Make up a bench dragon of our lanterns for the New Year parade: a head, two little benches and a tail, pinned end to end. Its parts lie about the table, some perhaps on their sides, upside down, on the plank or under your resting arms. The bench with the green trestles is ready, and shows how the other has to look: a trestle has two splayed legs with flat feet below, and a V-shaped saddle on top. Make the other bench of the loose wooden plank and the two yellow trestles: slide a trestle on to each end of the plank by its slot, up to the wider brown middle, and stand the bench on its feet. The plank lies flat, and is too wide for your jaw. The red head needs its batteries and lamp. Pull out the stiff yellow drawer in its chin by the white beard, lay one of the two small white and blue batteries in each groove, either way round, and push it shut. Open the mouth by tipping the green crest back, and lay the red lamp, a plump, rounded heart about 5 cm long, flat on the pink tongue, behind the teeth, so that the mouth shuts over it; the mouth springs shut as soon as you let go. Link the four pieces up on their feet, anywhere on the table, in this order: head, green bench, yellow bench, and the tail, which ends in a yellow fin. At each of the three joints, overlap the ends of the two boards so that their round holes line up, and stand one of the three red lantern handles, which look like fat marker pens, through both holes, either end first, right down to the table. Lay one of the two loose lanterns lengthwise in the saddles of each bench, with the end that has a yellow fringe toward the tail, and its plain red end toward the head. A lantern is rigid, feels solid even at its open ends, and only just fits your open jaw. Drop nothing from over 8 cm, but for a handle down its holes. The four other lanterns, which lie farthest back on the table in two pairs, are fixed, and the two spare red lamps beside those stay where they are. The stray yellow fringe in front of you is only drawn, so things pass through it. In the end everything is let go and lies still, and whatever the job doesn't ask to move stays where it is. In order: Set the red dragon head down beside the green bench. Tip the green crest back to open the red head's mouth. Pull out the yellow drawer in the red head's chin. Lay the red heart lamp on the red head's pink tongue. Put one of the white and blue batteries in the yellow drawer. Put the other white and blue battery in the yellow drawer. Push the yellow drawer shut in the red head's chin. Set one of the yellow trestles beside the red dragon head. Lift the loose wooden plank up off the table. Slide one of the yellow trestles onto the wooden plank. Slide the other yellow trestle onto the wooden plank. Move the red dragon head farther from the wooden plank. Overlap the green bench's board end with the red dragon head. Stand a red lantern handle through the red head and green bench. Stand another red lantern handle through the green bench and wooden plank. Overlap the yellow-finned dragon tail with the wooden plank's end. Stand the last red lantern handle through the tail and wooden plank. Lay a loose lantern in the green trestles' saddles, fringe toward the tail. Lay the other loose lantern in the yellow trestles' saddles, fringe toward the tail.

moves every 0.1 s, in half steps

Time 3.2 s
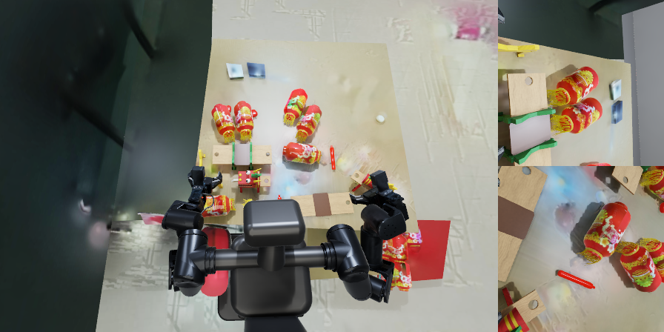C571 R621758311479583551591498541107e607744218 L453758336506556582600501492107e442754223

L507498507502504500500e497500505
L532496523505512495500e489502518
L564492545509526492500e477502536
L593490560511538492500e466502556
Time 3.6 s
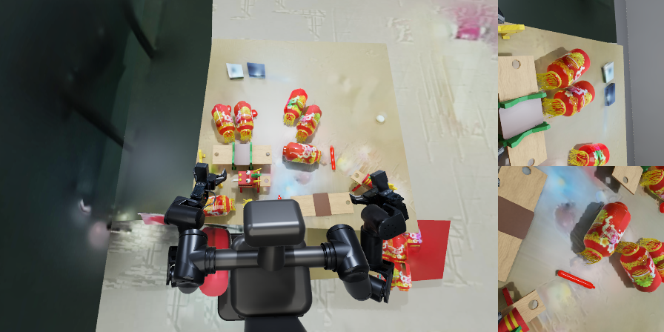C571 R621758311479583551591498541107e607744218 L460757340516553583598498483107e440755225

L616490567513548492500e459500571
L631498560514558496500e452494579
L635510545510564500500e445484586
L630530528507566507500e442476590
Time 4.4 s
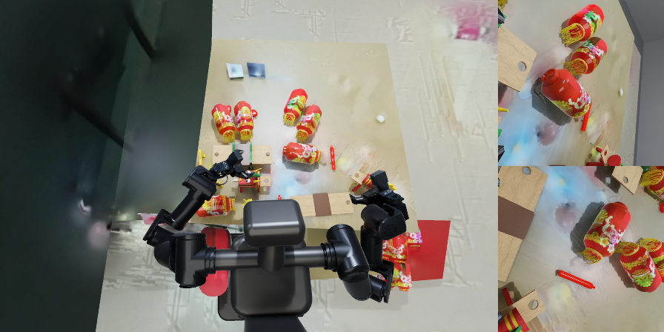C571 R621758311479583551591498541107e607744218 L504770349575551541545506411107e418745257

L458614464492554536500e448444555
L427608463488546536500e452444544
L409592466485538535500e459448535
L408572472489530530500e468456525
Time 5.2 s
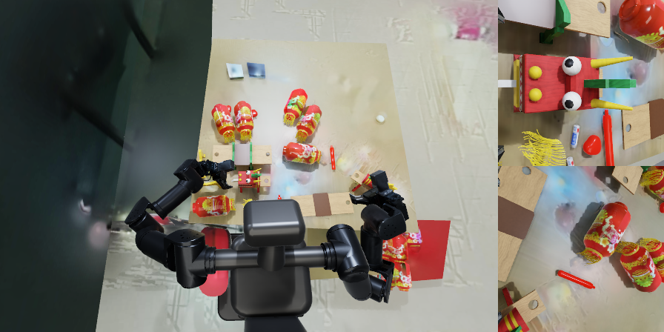C571 R621758311479583551591498541107e607744218 L481799337562579499499499400107e405730268

L499500504
hold
hold
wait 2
L514522500
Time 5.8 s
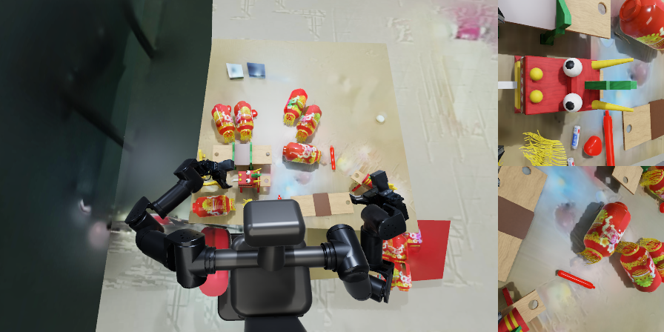C571 R621758311479583551591498541107e607744218 L481799338562579499499499400107e406730268

L526544498
L532554495500500498494
L530554495498500498494
L530548495
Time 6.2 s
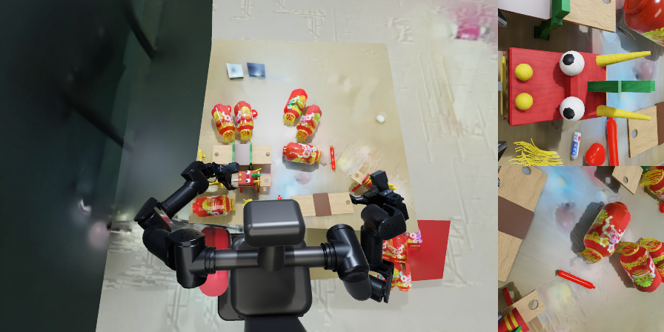C571 R621758311479583551591498541107e607744218 L487809338562578499499499400101e412735270

L530540497
L520528497
L512518498
L506508499
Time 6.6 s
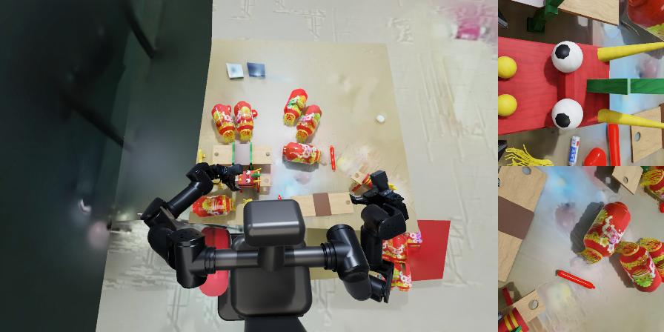C571 R621758311479583551591498541107e607744218 L491814338562578499499499400101e415738271

L504504499
L500502500502498502460
L500502500500498502460
L499500496500500500460
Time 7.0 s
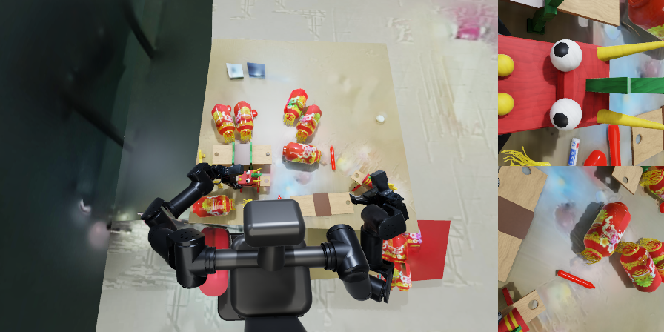C571 R621758311479583551591498541107e607744218 L491815338562579500500500400076e416738271

L500500498500500500460
L500500498500500500460
L500500498500500500460
L511480504500504500490
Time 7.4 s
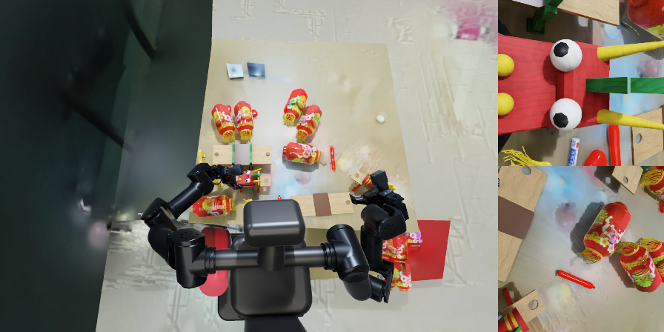C571 R621758311479583551591498541107e607744218 L491815337561579499499499400076e416738271

L522458509500508500490
L533460517502510498490
L538474522504510497490
L533488517502510498490
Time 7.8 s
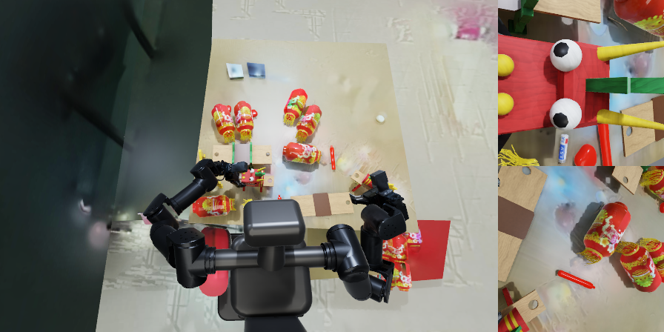C571 R621758311479583551591498541107e607744218 L497810339561579494493498400076e418738275

L525492516502508500490
L519492515502506500490
L518490511
L516490512502504498490
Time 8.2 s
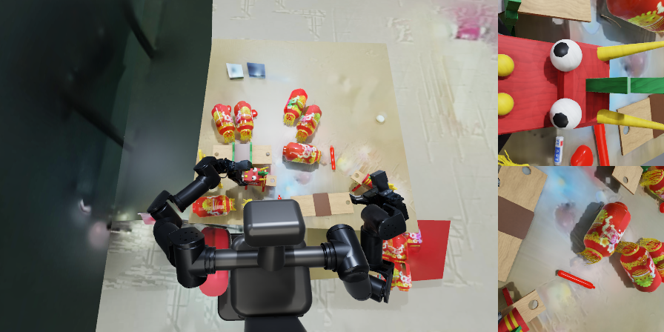C571 R621758311479583551591498541107e607744218 L500810340561579492489498401076e421738278

L516492512502506498490
L516492512
L516492512502504500490
L509492509
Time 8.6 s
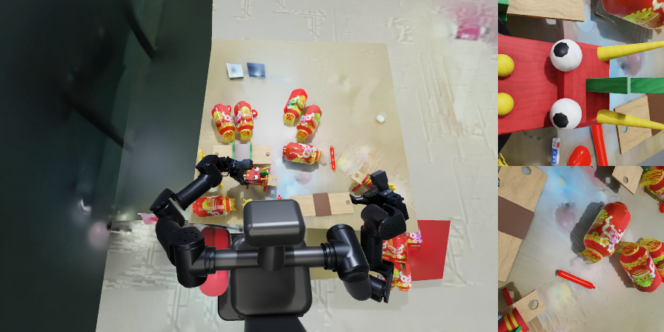C571 R621758311479583551591498541107e607744218 L502809341561579490486498401076e423738279

L505492507
L505494505
L505494505
L503494506
L503494506
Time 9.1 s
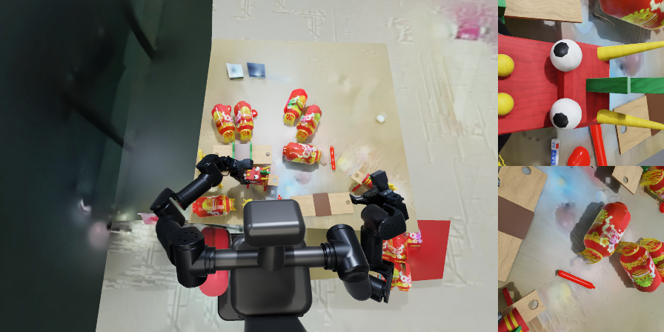C571 R621758311479583551591498541107e607744218 L502809342561579490486499401076e423738280

L503496504
hold
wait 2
L500518500502498500490
L500536500502496502490
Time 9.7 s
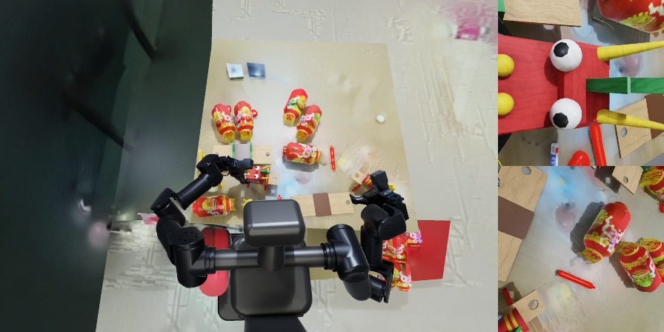C571 R621758311479583551591498541107e607744218 L503810343561579492487501401076e424738280

L499538494
L501528494
L502514498
L499506496
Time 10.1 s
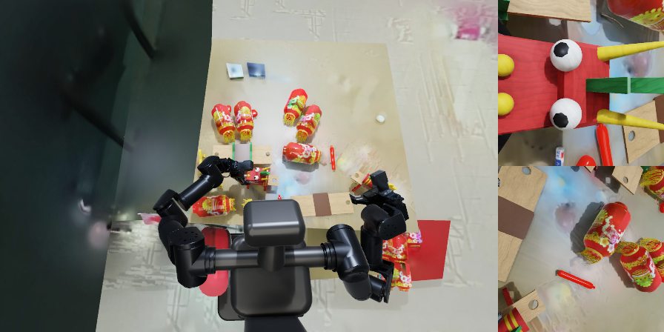C571 R621758311479583551591498541107e607744218 L503815343560579492487500401076e425739280

L499504496500500500514
L499504496500500500514
L499504496498500500512
L499504496
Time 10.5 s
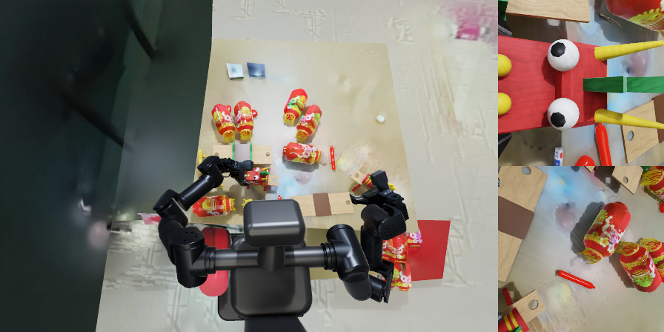C571 R621758311479583551591498541107e607744218 L503814343561579492487500401089e425739280

L499504496
L498504498
L498504498
L478476501
L460448504
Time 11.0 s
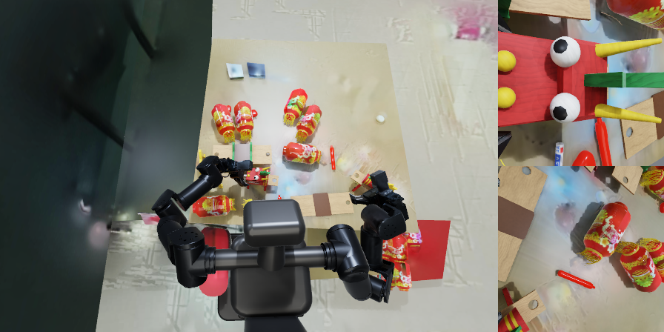C571 R621758311479583551591498541107e607744218 L500812342561579491487499401089e423738279

L463416510
L481394509
L497428507
L499474506
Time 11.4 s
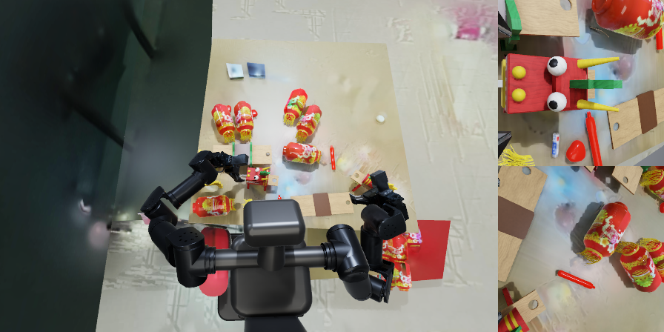C571 R621758311479583551591498541107e607744218 L497797343561579492487500401089e416734279

hold
hold
L473496498e485492492
L425492498e458478476
L411490500e453474473
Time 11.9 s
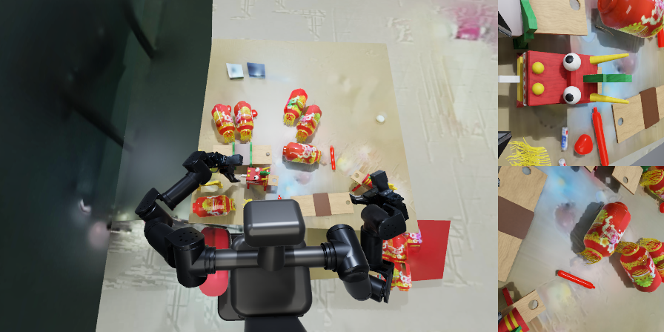C571 R621758311479583551591498541107e607744218 L488796343561579492487499401089e412731277

L448496502e475486484
L488500500
hold
hold
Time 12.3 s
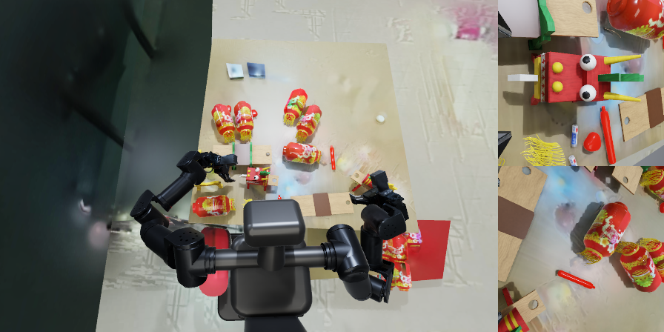C571 R621758311479583551591498541107e607744218 L484795343561579492487499401089e410730275

hold
R496502503e500502502
R485506510501498504500e498506511
R467514523499494508500e495512521
R449520536500490512500e493516533
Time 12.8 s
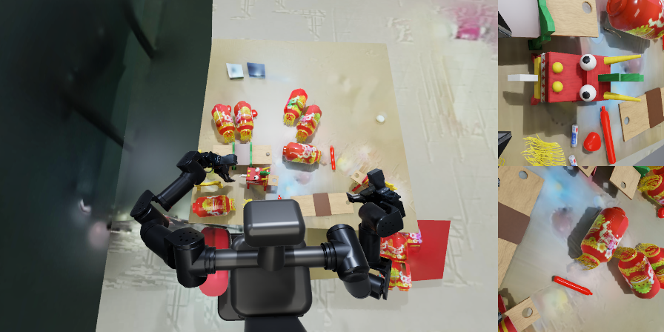C571 R617760314474583550590501544107e607745221 L484795343561579492487499401089e409730275

R433522547500486514500e491520544
R418524556501482516500e490522552
R400522560499480516500e488522563
R386520563499476516500e485522571
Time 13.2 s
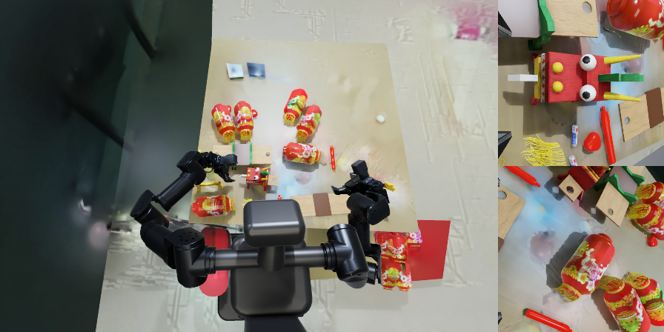C571 R599766324459580545583512555107e604749231 L484795343561579492487499401089e410730275

R373516565498472514500e482520578
R364512562498470512500e481516584
R355506558498466511500e479512586
R354502550499464506500e480506590
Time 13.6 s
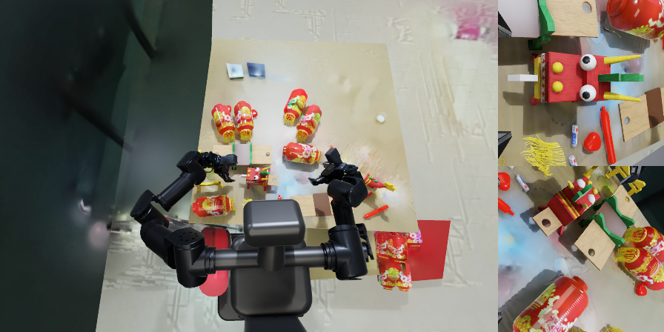C571 R572769336445577532568519571107e601752247 L484795343561579492487499401089e410730275

R355500541498462500500e478500591
R361500530499462496500e478494591
R368498521501462492500e480490588
R379502513500464486500e479484586
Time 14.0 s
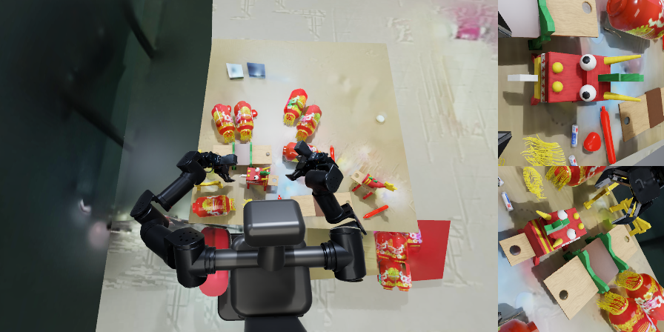C571 R544770340442580516548518586107e597751264 L484795343561579492487499401089e410730275

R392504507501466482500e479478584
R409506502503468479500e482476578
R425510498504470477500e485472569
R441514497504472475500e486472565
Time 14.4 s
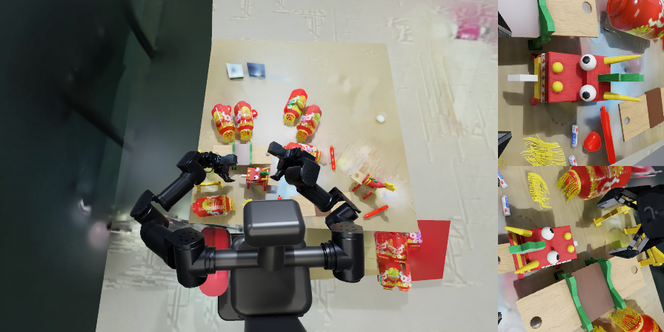C571 R528772340450587506532513594107e593747278 L484795343561579492487499401089e410730275

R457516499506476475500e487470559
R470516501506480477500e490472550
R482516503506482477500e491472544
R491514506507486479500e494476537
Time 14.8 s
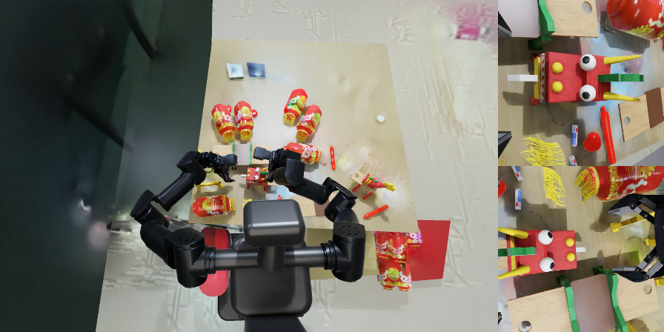C571 R522776339465594502519505598107e591742288 L484795343561579492487499401089e410730275

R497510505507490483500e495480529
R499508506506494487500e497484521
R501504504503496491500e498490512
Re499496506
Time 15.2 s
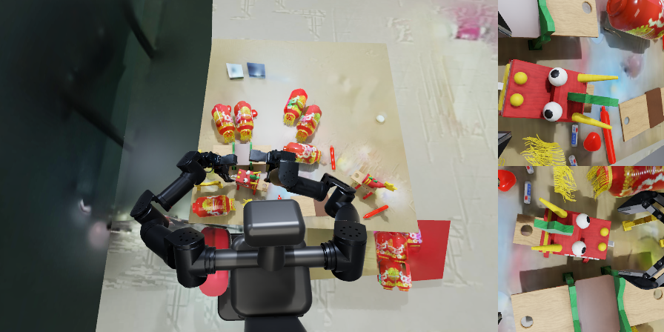C571 R521778340474597504514500599107e590739292 L484795343561579492487499401089e410730275

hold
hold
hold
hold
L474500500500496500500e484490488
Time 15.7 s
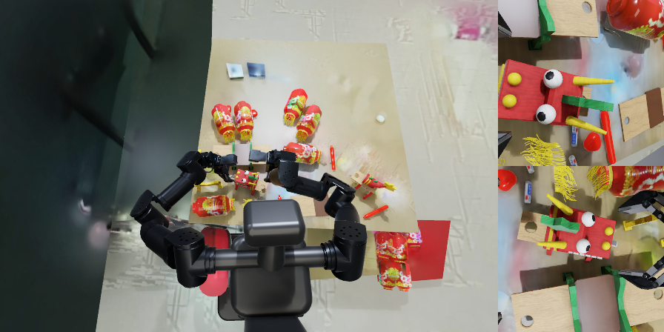C571 R521778340474597504514500599107e590739292 L484795343561579492487499401089e410730275

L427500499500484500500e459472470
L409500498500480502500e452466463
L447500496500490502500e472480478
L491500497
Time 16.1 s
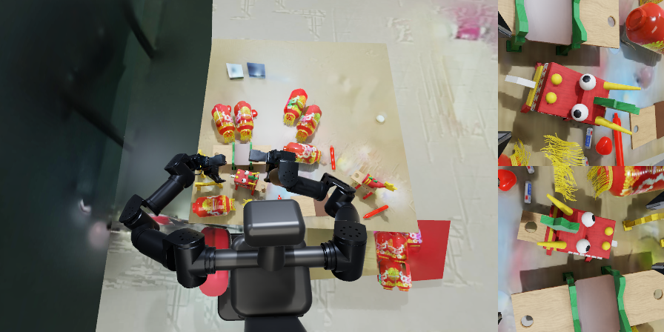C571 R521778340474597504514500599107e590739292 L471796343561579498497500400089e403725270

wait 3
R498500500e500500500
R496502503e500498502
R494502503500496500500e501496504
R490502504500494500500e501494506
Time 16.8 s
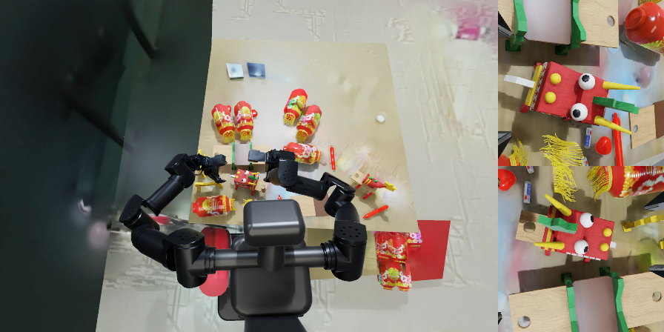C571 R520779340474597503512500599107e590738293 L471796343561579498497500400089e403725270

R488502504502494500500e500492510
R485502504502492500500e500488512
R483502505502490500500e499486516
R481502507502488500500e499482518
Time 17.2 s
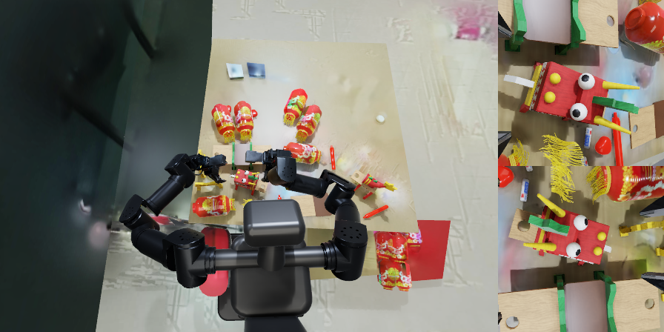C571 R517779340474597502506500600107e590736295 L472796343561579498497500400089e403725270

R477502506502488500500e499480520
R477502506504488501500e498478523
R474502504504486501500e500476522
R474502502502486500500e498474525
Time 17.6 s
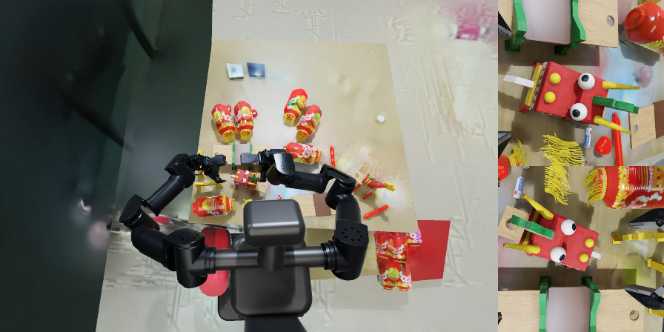C571 R511781340473596500495499600107e589731300 L472796343561579498497500400089e403725270

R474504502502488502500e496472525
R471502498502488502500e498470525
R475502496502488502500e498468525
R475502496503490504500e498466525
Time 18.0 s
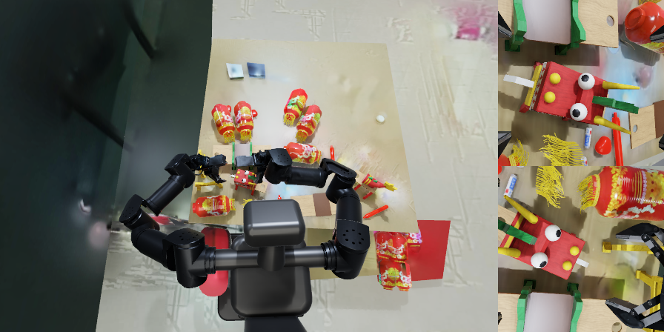C571 R505782338471596498487498599107e588725305 L472796342561579498497500400089e403725270

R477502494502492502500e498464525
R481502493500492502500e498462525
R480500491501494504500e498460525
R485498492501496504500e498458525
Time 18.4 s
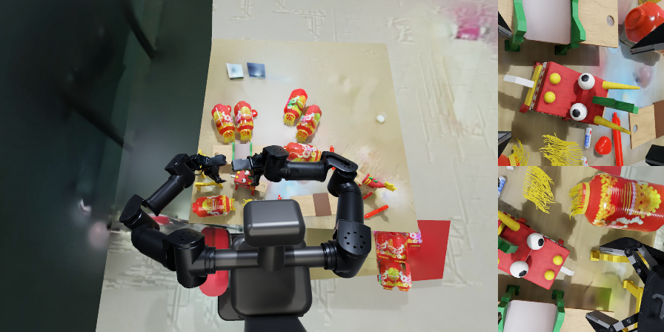C571 R500783335468595496482499598107e588719309 L472796342561579498497500400089e403725270

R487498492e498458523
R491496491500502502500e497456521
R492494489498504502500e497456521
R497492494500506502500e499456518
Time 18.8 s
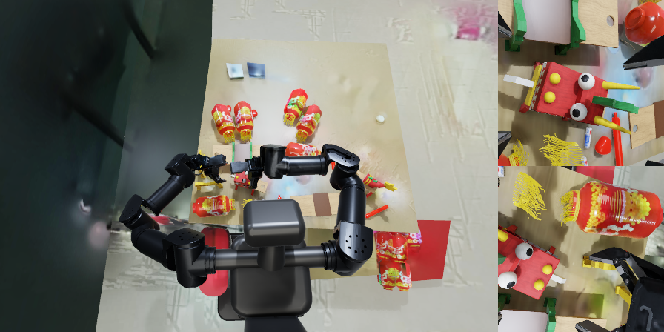C571 R497783331466594494483500599107e588710314 L472796342561579498497500400089e403725270

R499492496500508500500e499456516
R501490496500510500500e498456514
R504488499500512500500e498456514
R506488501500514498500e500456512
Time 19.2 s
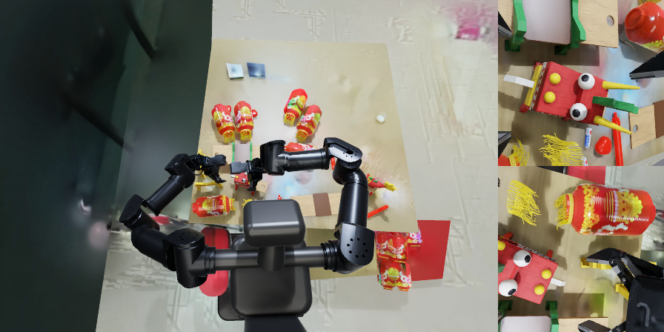C571 R497781329465593495491502600107e587701317 L472796342561579498497500400089e403725270

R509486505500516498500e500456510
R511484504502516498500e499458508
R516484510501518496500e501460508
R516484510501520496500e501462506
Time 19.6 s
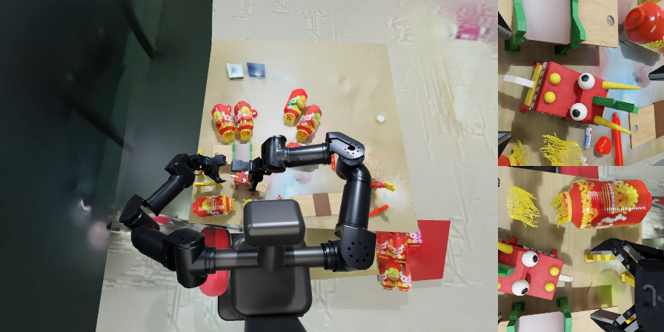C571 R499779329466594498505503600107e587693318 L472796342561579498497500400089e403725270

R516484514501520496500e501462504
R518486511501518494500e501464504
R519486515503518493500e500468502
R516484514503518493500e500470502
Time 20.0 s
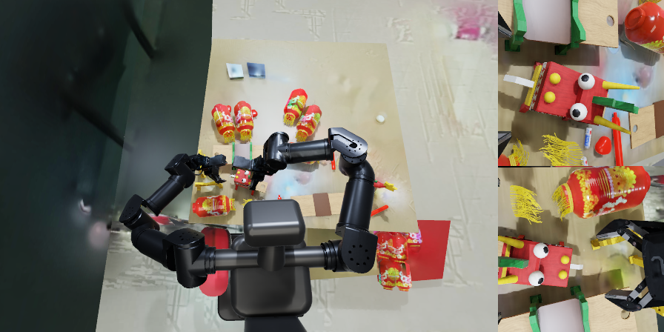C571 R502776330469595503517503599107e587687319 L472796342561579498497500400089e403725270

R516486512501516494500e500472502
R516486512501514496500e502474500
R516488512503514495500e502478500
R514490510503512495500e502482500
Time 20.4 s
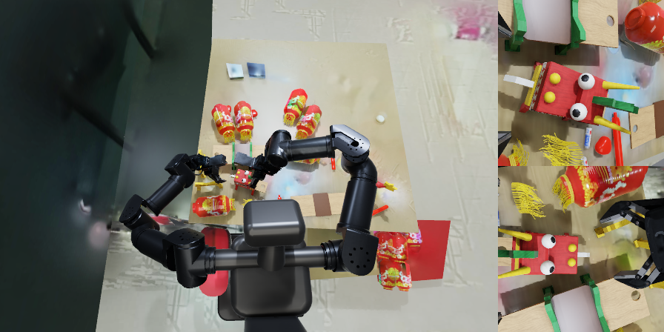C571 R505773332474596507529501596107e587682319 L472796342561579498497500400089e403725270

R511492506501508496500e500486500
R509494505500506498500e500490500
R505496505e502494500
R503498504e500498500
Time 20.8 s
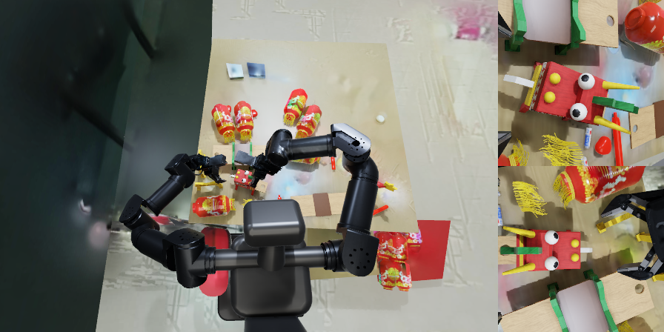C571 R506772333475597508532501595107e587680319 L472796342561579498497500400089e403725270

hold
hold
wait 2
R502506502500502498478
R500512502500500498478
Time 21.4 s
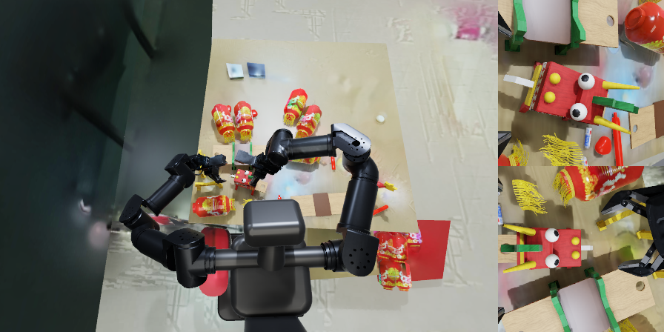C571 R507773334476597508533500594095e587680319 L472796342561579498497500400089e403725270

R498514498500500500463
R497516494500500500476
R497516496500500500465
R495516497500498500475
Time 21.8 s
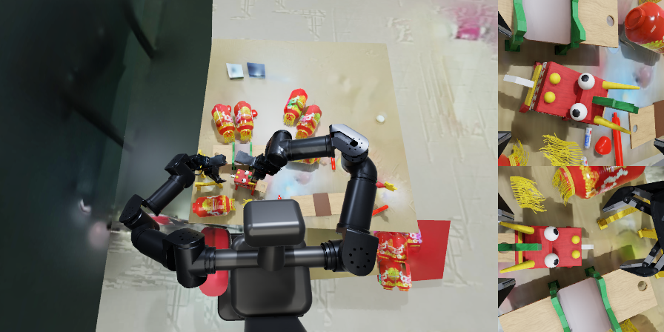C571 R506775334476597509533499594052e586682319 L472796342561579498497500400089e403725270

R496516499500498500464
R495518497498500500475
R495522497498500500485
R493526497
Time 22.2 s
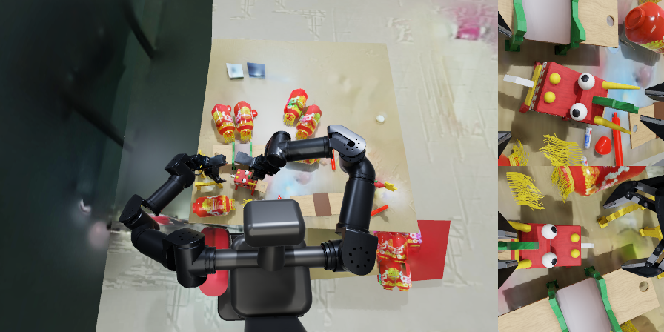C571 R506778335476597509533499594022e585684320 L472796342561579498497500400089e403725270

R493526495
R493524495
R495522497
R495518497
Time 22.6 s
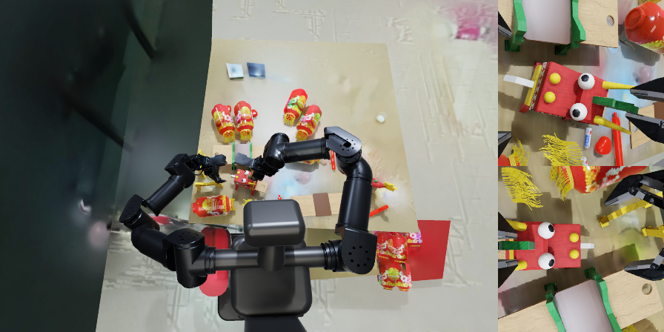C571 R505782335476597509533500594021e584686320 L472796342561579498497500400089e403725270

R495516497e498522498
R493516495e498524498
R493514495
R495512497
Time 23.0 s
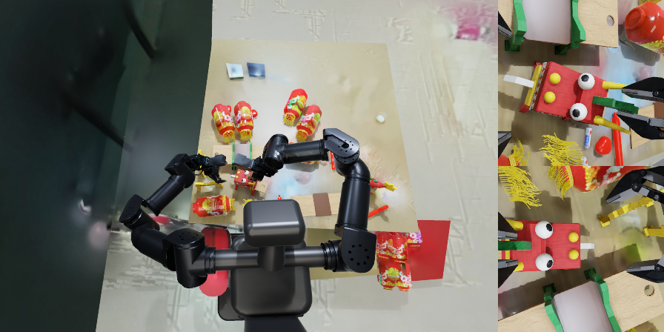C571 R505785335476597509533500594021e583689320 L472796342561579498497500400089e403725270

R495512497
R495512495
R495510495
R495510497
